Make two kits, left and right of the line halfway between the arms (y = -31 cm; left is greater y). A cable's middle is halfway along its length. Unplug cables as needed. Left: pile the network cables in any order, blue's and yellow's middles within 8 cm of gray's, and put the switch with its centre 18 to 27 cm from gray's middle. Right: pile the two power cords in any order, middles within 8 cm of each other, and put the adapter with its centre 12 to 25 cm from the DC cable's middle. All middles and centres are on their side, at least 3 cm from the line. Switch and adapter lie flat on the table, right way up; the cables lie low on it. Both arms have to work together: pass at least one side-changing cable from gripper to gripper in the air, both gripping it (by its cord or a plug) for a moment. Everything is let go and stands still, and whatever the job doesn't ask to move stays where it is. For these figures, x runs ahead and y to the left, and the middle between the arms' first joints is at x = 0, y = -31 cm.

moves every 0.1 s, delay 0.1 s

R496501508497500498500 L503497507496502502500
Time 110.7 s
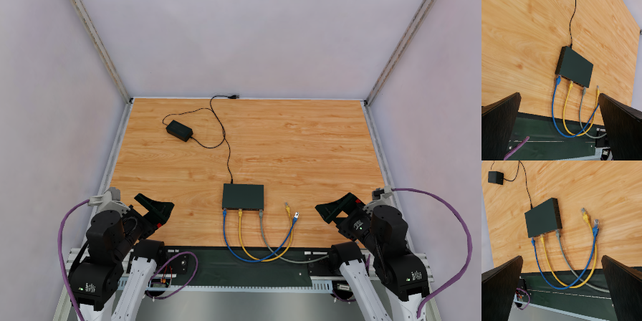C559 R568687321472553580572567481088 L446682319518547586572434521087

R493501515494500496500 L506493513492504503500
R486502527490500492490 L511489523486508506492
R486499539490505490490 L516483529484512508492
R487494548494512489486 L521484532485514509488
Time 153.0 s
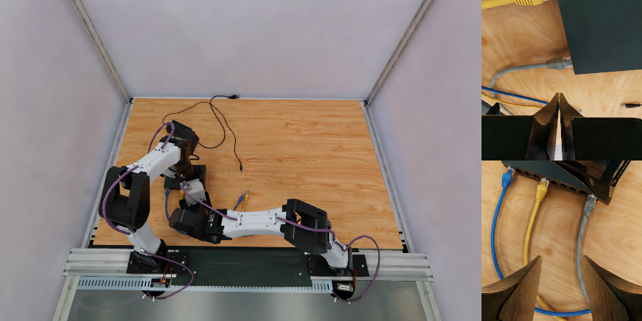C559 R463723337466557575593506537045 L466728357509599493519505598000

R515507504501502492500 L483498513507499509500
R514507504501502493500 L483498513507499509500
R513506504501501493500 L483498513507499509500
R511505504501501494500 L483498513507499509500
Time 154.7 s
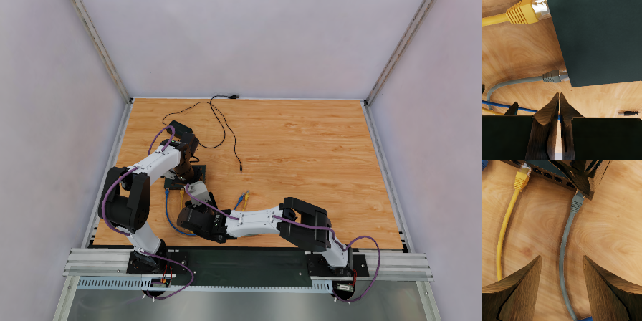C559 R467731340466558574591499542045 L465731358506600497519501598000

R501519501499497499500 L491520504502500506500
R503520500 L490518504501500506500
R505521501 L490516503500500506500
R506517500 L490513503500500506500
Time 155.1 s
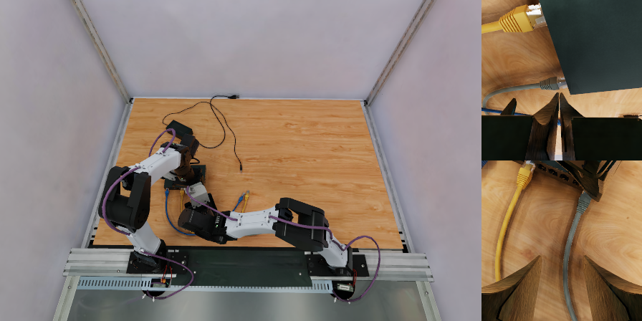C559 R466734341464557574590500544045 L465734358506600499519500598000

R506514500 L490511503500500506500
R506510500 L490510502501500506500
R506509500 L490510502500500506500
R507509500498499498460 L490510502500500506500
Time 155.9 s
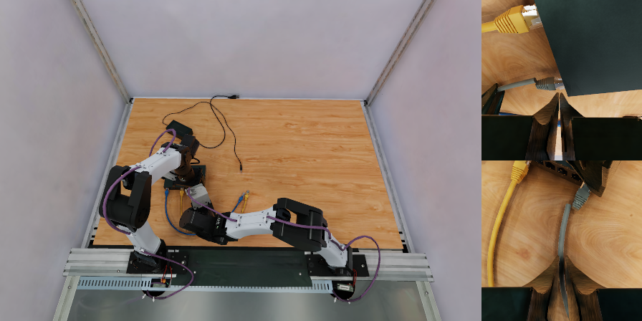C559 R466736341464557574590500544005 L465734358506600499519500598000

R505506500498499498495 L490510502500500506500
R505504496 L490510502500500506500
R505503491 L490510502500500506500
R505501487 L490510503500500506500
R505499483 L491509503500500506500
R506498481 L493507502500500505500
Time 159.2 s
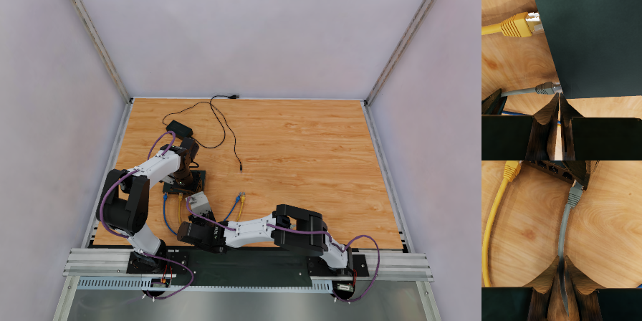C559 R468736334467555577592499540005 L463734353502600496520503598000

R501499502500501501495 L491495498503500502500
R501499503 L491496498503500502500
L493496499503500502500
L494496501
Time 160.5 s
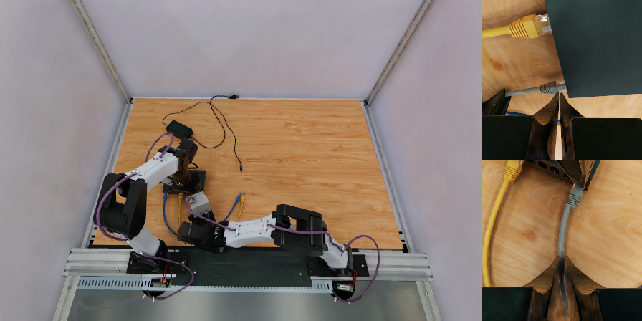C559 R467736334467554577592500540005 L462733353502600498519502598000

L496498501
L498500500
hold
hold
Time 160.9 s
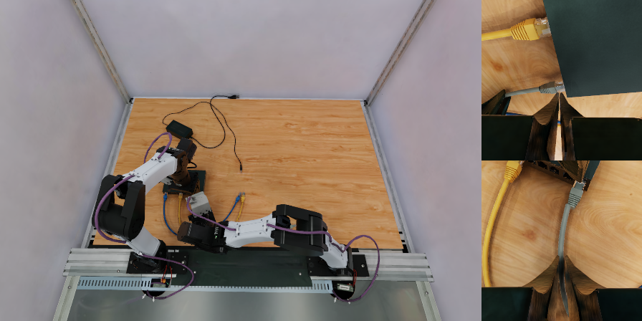C559 R467736334467554577592500540005 L461732353501600500519500598000

hold
L500505499
L500508500
L500508500
L501508502
L501510503
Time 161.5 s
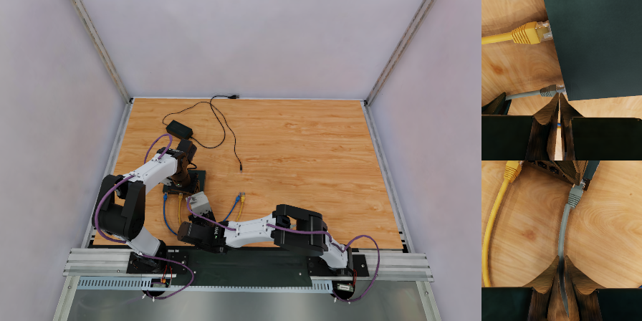C559 R468736334467555577592500540005 L461733353501600500519500598000

L500510502
L500512501
L500513501
L500513502
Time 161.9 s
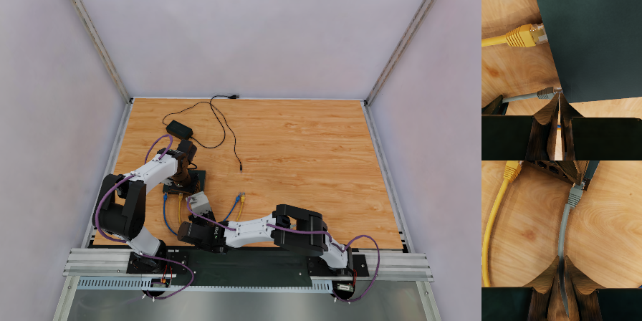C559 R468736334467555577592500540005 L461734354501600501519499598000

L500512502
L500511501
L500510501
L500510501
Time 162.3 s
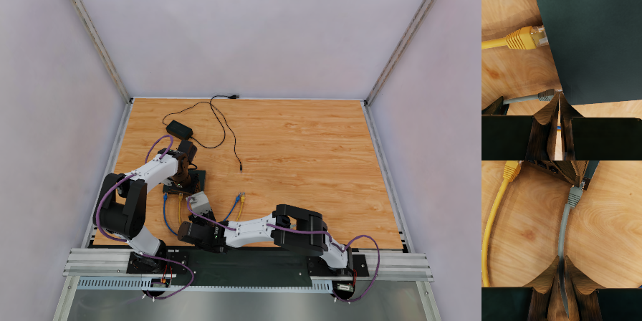C559 R468736335467555577592499540005 L461735353501600500519500598000

L500510501
L500510501
L500509501
L499509501
L499509501
R500498500 L500509501
L500509501
R500498500 L500509501
L499509501
R499498500 L499509501
L499509501
L499509501
R499498500 L499509501
R499498500 L500509501
L500509501
R499498500 L499509501
R499498500 L499509501
L499509501
L499509501
R499498500 L499509501
L499509501
L499509501
L499509501
R499498496 L499509501
R499496492 L499508502
R499495489 L499508502
R499494486 L499507502
R498494482 L499507503
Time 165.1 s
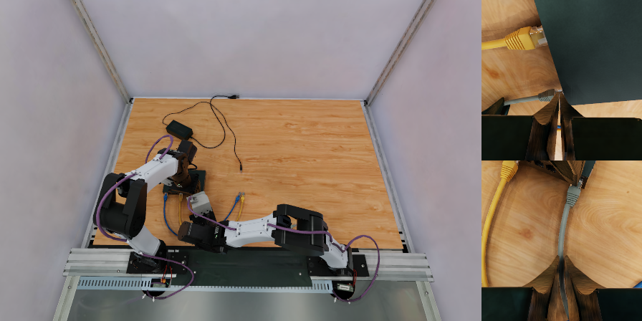C559 R469736334468555577592499538005 L461735353502600500520500598000

R496493478 L498507503
R495493475 L497507504
R493492473 L497506506
R492492471499497501495 L496505508
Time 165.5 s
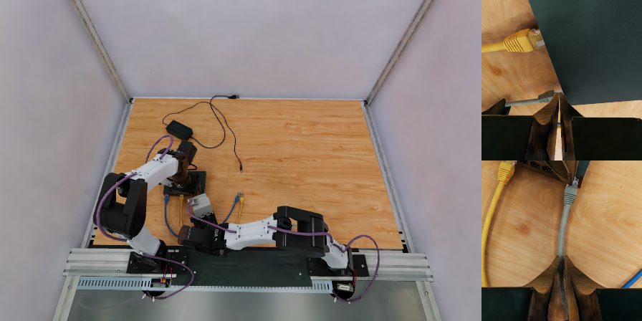C559 R470735333471554579593498536005 L462735352503600497520502598000

R491493471498496501495 L496504511502499503500
R490493471498496501495 L496503513503499503500
R490494472498496501495 L497502516504499503500
R490494472498496501495 L497501518505499503500
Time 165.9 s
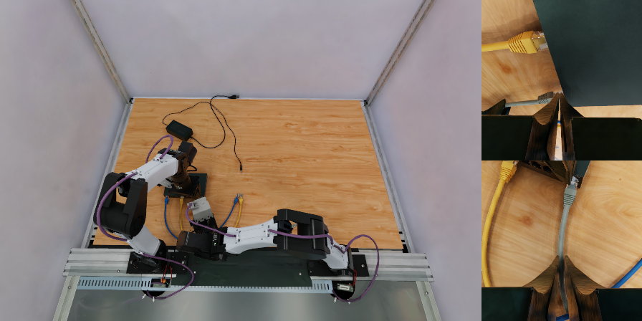C559 R470734330472554579594498535005 L462735349503600493521506598000

R490495472498495501495 L497500520506498503500
R490496473498495501495 L497499522507498503500
R490496476498495502495 L498500524508498503500
R489497478497495502495 L498499526509498502500
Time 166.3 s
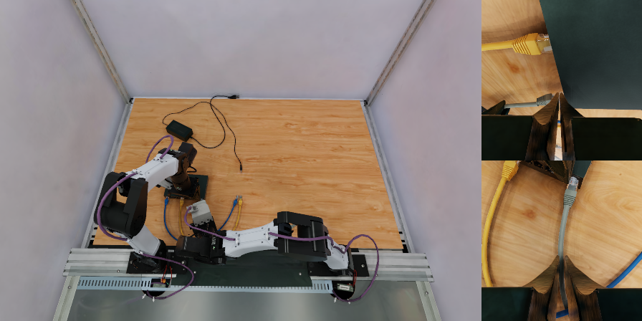C559 R470734327472553580594497535005 L461735347502599490522509597000

R489497481497495502495 L499498527510498502500
R490499484497496502495 L500498525509498501500
R492500493497498502495 L501497518506498501500
R493500496498499502495 L502497515504498500500
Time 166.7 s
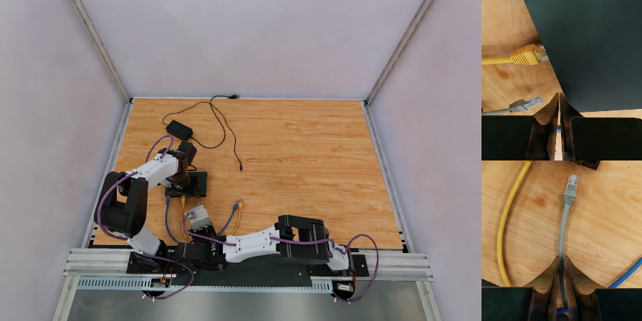C559 R470733322469554579592497538005 L460736351501600495521504598000

R493500496 L502497514504498500500
R492500496 L502496514504498500500
R493500497 L502496513504498500500
R492500497 L502496513504498500500
R492500497 L502496513504498500500
R492500497 L502496513504498500500
R492500497 L501496513504498500500
R492500497 L501496512503498500500
R493500497 L501497510
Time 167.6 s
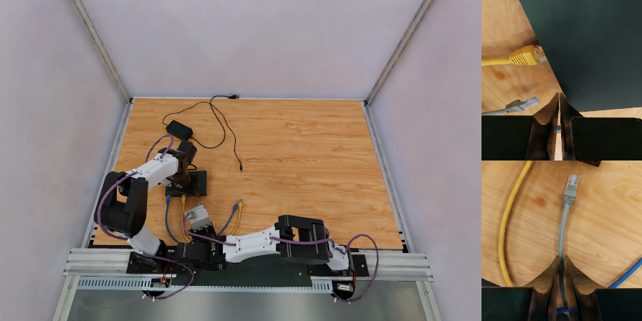C559 R469733322469554578592498538005 L461735352501600497521502598000

R495502497 L501498507
R497503498 L501499505
R498504498 L501499504
R498503498 L501499504
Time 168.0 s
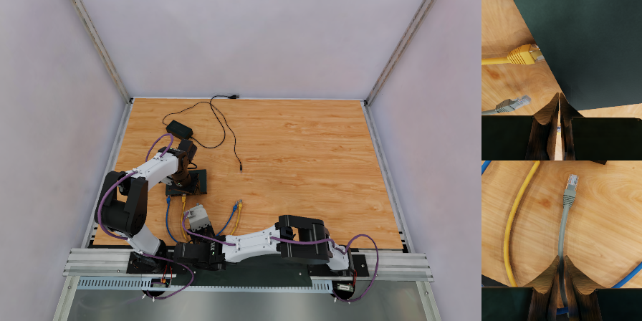C559 R468732322468554578592499539005 L461735354501600498521501598000

R498503498 L501499504
R498504498 L501499504
R499504498 L500499504
R499504498 L500499503
R499504498
R499504498
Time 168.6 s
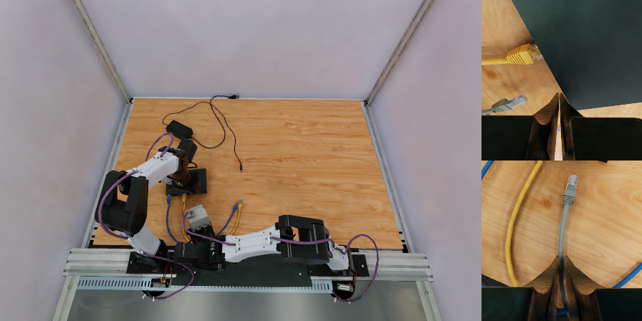C559 R468732322468554578592500539005 L461735354501600499520501598000

R499504498
R497495497499495499495 L497484500500500500514
R494485496499491499495 L494469500500500500506
R490473496499485499495 L481454492500507500509
R486461497499480499495 L469445481500514500500
R481461501500479500495 L460452465497520501519
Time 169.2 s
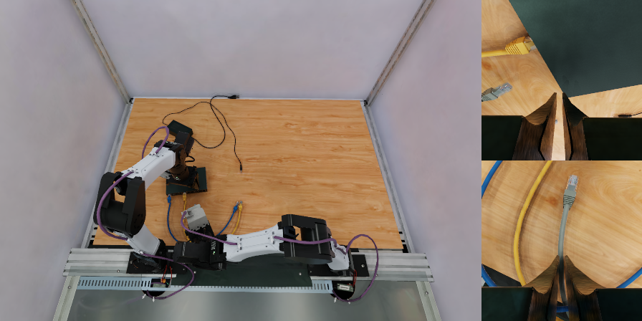C559 R467729320463556574589499545005 L458727358501600503518497598007

R479468504500479499495 L459463457495525502515
R479478507501481498495 L466476456493526502510
R476481508501481499495 L468481457493528501514
R473479509501480500495 L468479459494529500514
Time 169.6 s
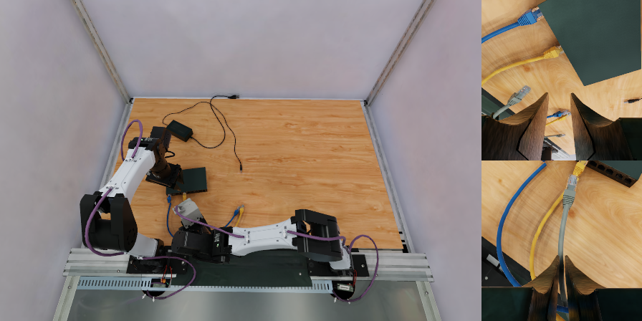C559 R462720320452558566580499560005 L446716352500600504532496595026

R472477509501481501495 L470478463495527500510
R472477509501482502495 L472477464496527500513
R474480508501483502495 L477479466496526499512
R477486506501484501495 L480482467496525499509
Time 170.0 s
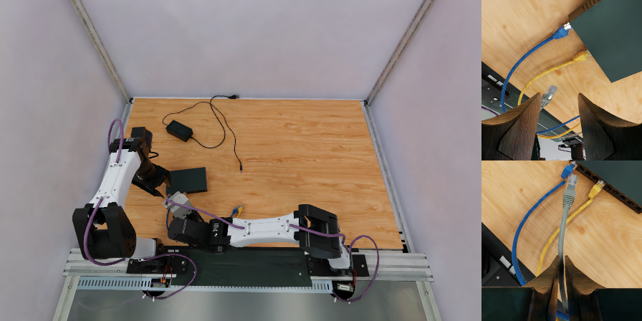C559 R456714323443559557570500571005 L435711345499600502549498587045

R480491505501486500495 L484484470496522499500
R485497505501490500495 L491488475497518499500
R488501504501491499495 L501492477497514499500
R490506504501492498495 L508494479498511498500
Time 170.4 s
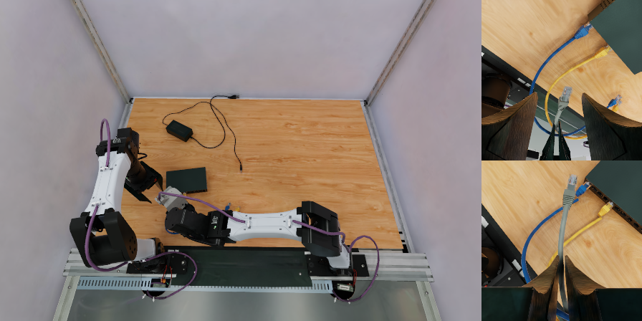C559 R452709323436558550563502578005 L429707340499600501561500579049

R490506505501493498495 L511496479498508498500
R490506506501494498495 L512498479497507498500
R491507506501494498495 L514501478496507498500
R492507506501494498495 L514503478495506498500
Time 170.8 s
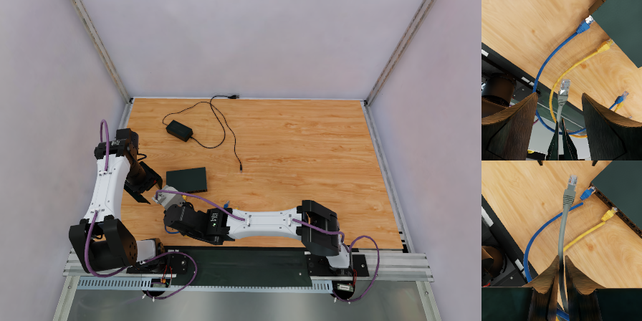C559 R450708323434558547559502581005 L430705339499600503564498577049

R492507506502494498495 L514504477495505498500
R492507506502495498495 L512503479495504498500
R493508505502496498495 L509503481496503498500
R494509505501497498495 L507503483495502498500
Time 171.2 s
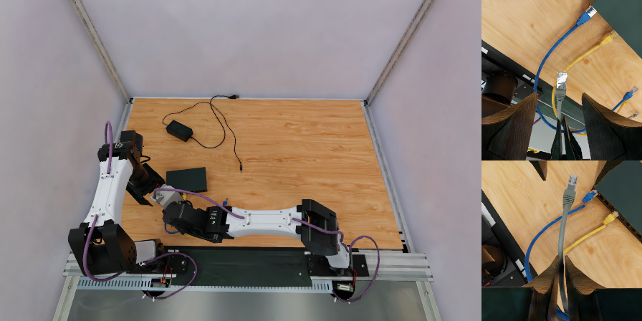C559 R449707324432558545556502583005 L432705337499600503567498574049

R495510505 L506503484495502498500
R495510505 L506503484495502498500
R495509506 L506503484495502498500
R495509506 L506503484495502498500
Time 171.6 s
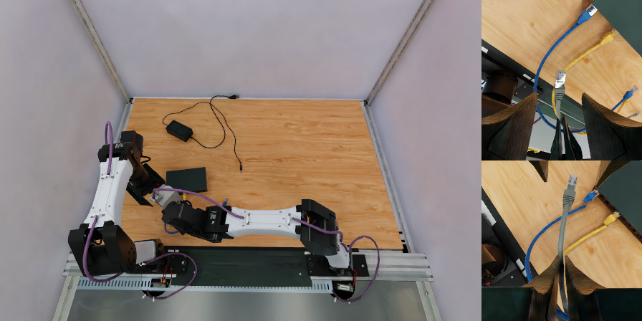C559 R449707323432559544556502583005 L432705337499600503567499574049

R495509506 L506503484496502498500
R495509506 L506503484495502498500
R495509506 L506502486496502498500
R496508505 L506502490497502498500
R496504503 L506502491497502498500
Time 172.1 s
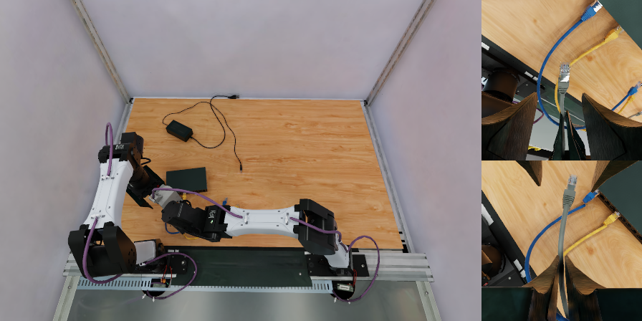C559 R449709324433560544555500583005 L433706335499600501567500574049

R496499501 L505502491497502498500
R496496500 L505502491497502498500
R496496500 L505502491497502498500
R496496501 L505502491497502498500
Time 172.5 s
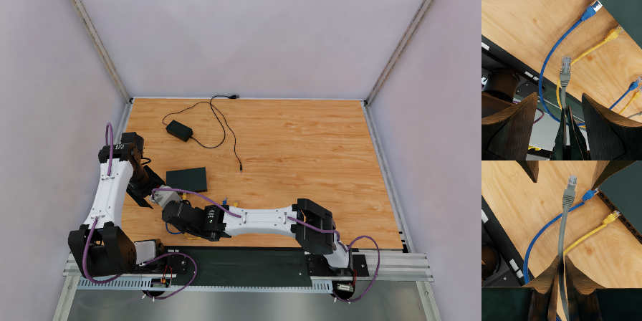C559 R449710325434561544555499584005 L433706335499600501567500574049

R496496501 L505502491497502498500
R496496500 L505502491497502498500
R496496500501500503495 L505501492498502498500
R496496501 L504500494
R496496500 L503499497
R496496500 L502500498
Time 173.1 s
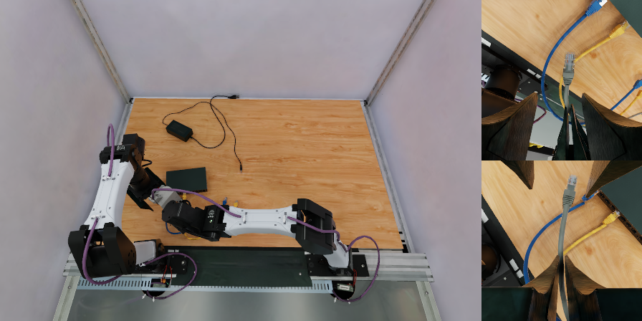C559 R449710325434561543554499584005 L433706333499600499568501574049

R496496501 L502500498
R496496501 L502500499
R496496500 L502500499
R496496501 L502500499
R496496501 L502507502500501499496
R496496501 L501512505
R496496501 L501516508
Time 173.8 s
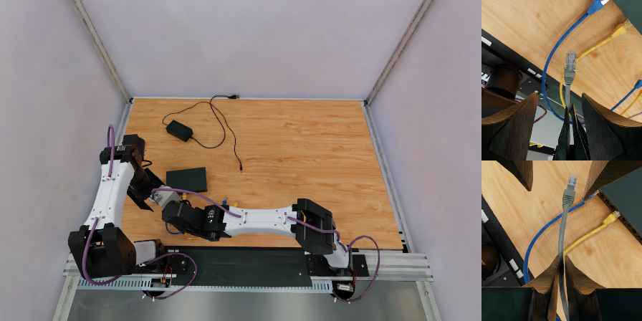C559 R449710325434561543554499584005 L433707332499600498568502574047

R496496501 L501515511
R497496500 L501515511
R498498500 L501514510
L501513509
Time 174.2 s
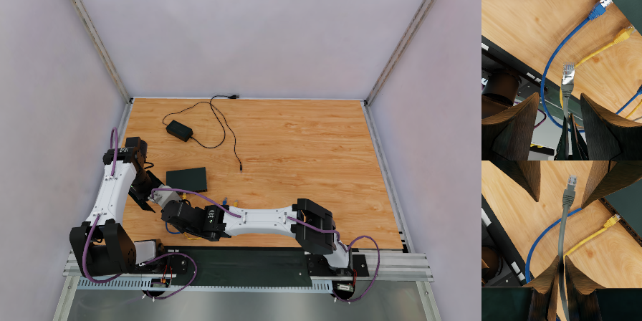C559 R448709325432559544554500584005 L433711333500600497568502574046

L501512509
L501512508
L501511508
L501508507
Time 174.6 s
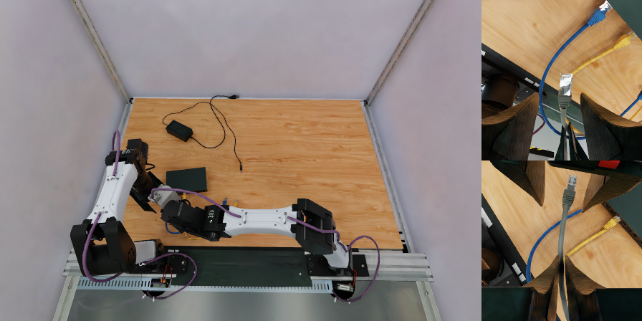C559 R447709325432559544554500584005 L433714334499600498568502574046

R502501500 L501505507
R502501500 L501504506
R502501500 L501503505
R502501500 L501503505501500499460
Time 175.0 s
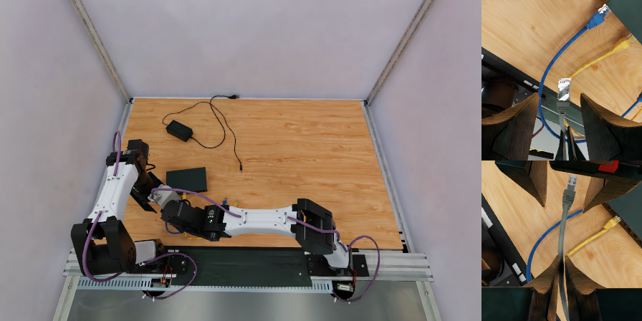C559 R447709325432559544554500584005 L433715334499600498568502574046

R502502500 L501503505501500499460
R502501500 L501503505501500499468
R502502500 L501503505501501499488
R502502500 L501503505501501499488
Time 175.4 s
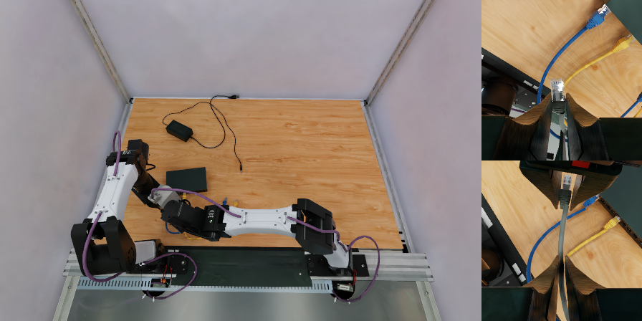C559 R447709325432559544554500584005 L433715334499600498568502574014

R502502500 L501503505501501499488
R502501500 L501503505
R502501499 L501503505
R502501500 L501503504
R502501500 L501502504
L501502503
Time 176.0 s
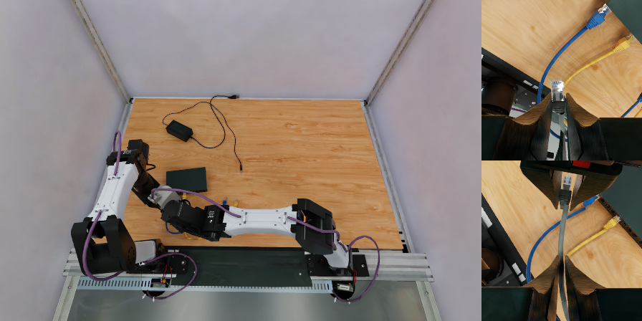C559 R447709325432559544554500584005 L433715334500600498568502574014

L500501503
L500501503
L500501503
L500501503
L500501503
L500501502
L500500502
L499500502
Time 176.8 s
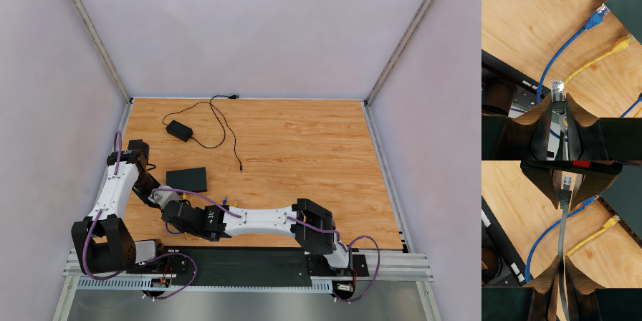C559 R448709325432559544555500584005 L434715334501600498568501573014

L499500502
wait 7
R500499499500500500535
R500499499500500500535
R500499499500500500529
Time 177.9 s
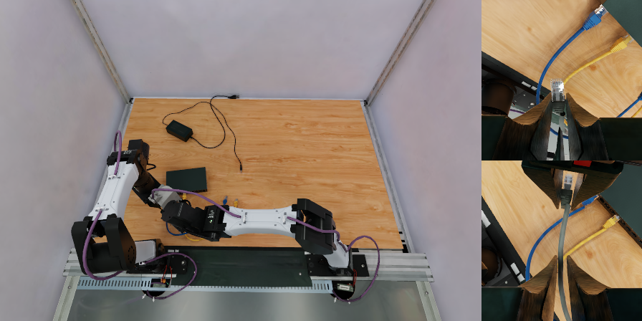C559 R448710325432559544555500584024 L434716336501600500568500573014

L500499496
L500499494
L500499494
L500499494
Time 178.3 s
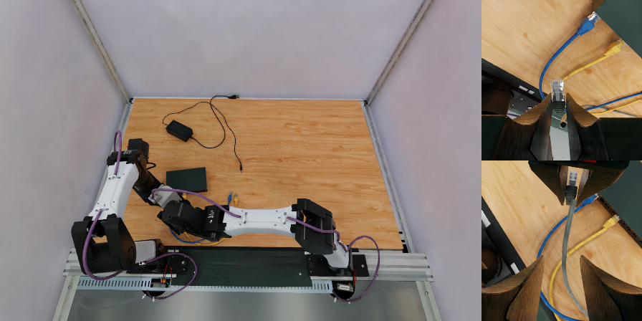C559 R448710325432559544555500584039 L434716337501600501568499573014

R510489494 L501499494
R519479488 L501499494
R520479489 L501499495
R527478489499501499500 L500499495
R534485492499503498500 L500499495
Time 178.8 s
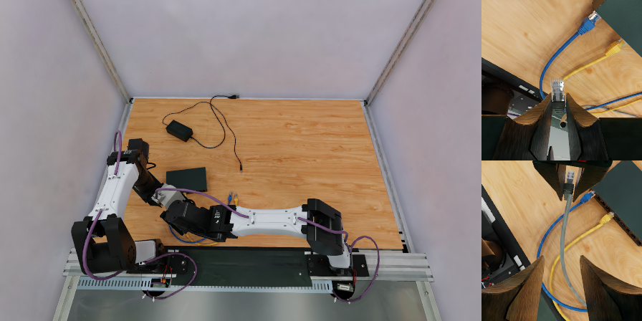C559 R451703323430557544554501584039 L434716337501600501568499573013

R544493493498505495500 L500499495
R534499494498504495500 L500499495
R534502500498506496500 L501499495
R537510507498507495500 L500499496
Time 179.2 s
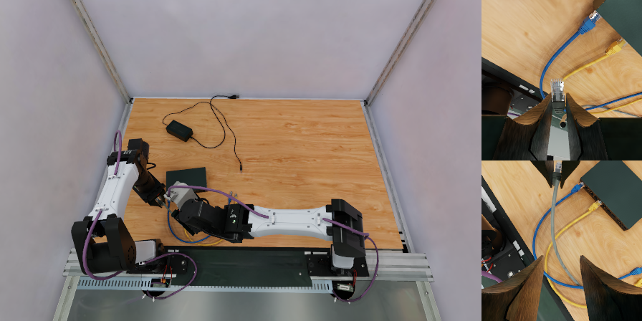C559 R461696322431557545555501583039 L434716336501600501568499573013

R547517512497509494500 L500499497
R537513511497507495500 L500499498
R537509516498509497500 L492504496
R538509516498509497500 L483509494
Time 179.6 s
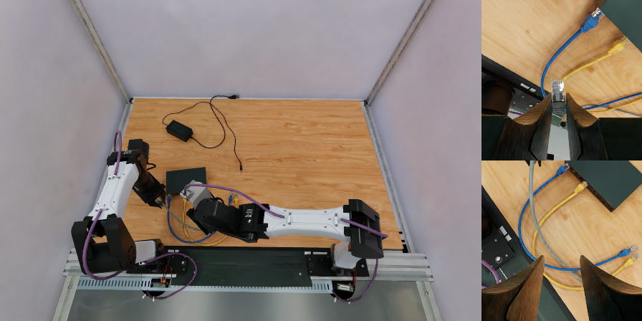C559 R473698323435559547559501581039 L434716336501600500568500573013

R545514517497510495500 L476513492
R535511515497508496500 L480511496
R535510515497509497500 L477513498502503501490
R538513515497508496500 L471517498503503501490
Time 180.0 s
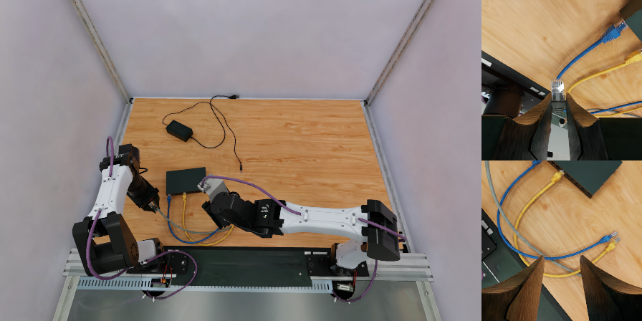C559 R484698328438560551564501577039 L428719332501600497567501575013

R546517515497509495500 L464522496502502501490
R537514513497508495500 L470518498502502501490
R536513512497507496500 L476518501503505501490
R537515512496507495500 L478519503504505502490
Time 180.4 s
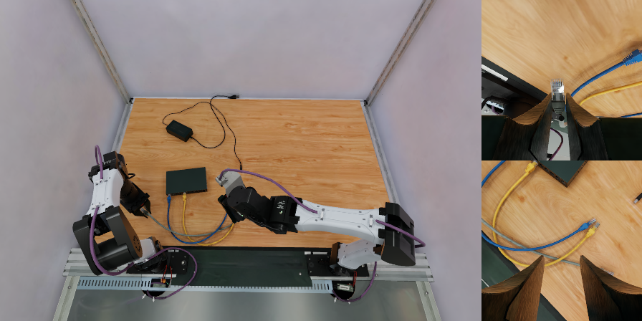C559 R495698332443561555570501572039 L419724330502600496565501576013

R546519514495508494500 L477522502503504502490
R536515510495506495500 L480518503503503502490
R535514510495505495500 L483517506503503502490
R535516510495504495500 L486517507503503502490
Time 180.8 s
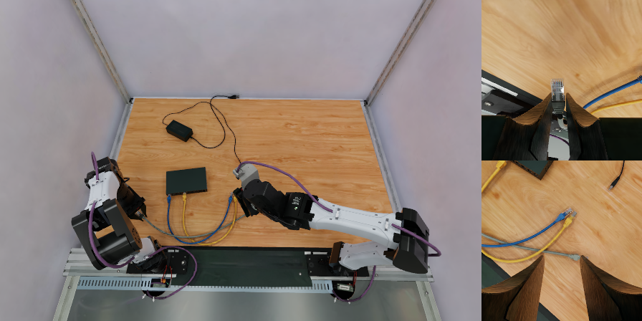C559 R506699338448561559576502565039 L414729329503600497567501575013

R543520513494506493500 L486520506503502502490
R535518509495504493500 L488517504502502502490
R533516510495503494500 L491514505503501502490
R534517511495502494500 L492512506503501503490
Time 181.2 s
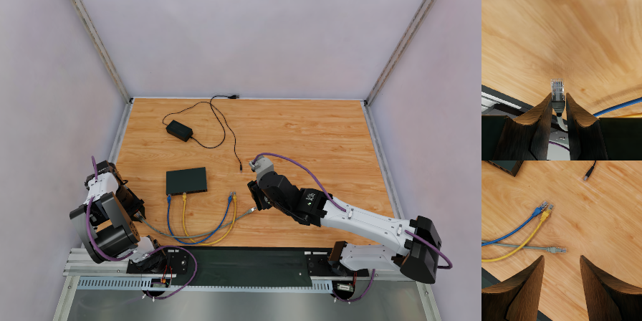C559 R517700343453562562581503559039 L412734329503600496568501574013

R542520516494504493500 L494513505503501502490
R533517511495502494500 L495511504502501502490
R530516511495501494500 L495508504
R530517512494501494500 L495504504502500502490
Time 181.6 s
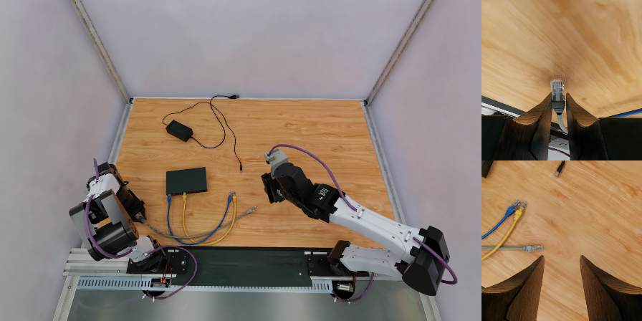C559 R529701349458564565585502552039 L412737329502600497568500573013

R536518517493503494500 L495503504
R529516513494502495500 L496503503
R527516513494501495495 L496503503502500502523
R527516514494501496495 L496502503502500502523
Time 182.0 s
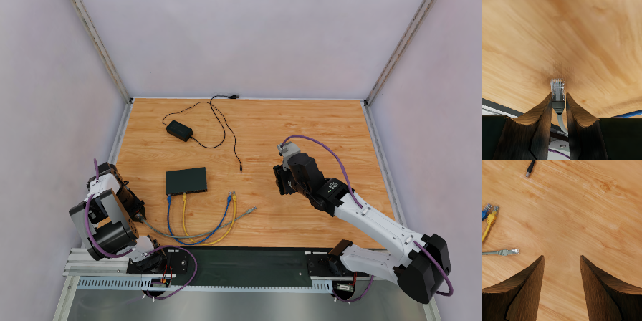C559 R539702356465565567589501546039 L411738329502600498568500573014

R532516520493502496500 L496502503501500502521
R526516516494502496500 L496502502
R522516516493500497500 L496492502
R522514519494500497500 L497482502
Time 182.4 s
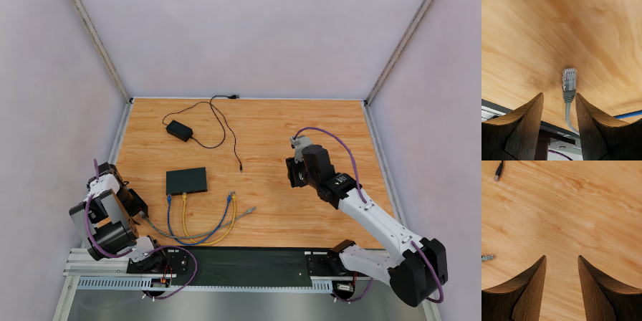C559 R549704362471567568592500539035 L411738330502600498568500573035

R527512526494502498500 L496472502
R520508522496502499500 L495473504502500502500
R512502521498500500500 L498467512505501504500
R509497521499499501500 L502464517506503505500
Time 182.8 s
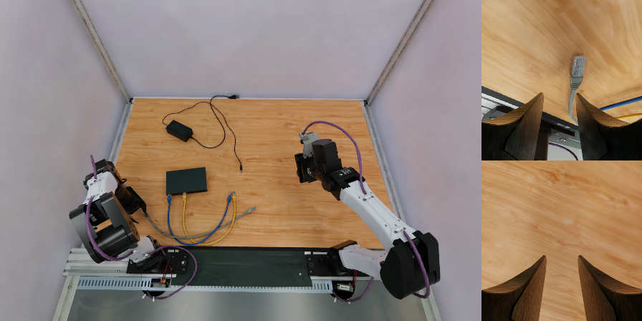C559 R559708367477572566594499533035 L411733330502600498568500573035

R512496525499500501500 L505458523507503506500
R509497522 L508461533510504508500
R501498515 L510469538511503510500
R495498509500496501500 L512475541512503510500
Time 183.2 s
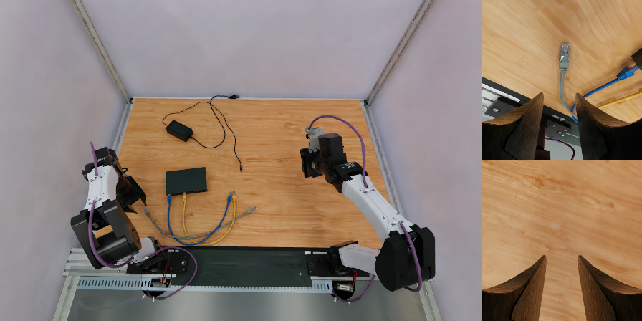C559 R564708372479572566595500530035 L413723337497600505573498568035

R494497508501496501500 L507482532510501509500
R494497508500497501500 L504481537512500509500
R494497508500497501500 L503481542514500510500
R494497508 L506478551516502512500
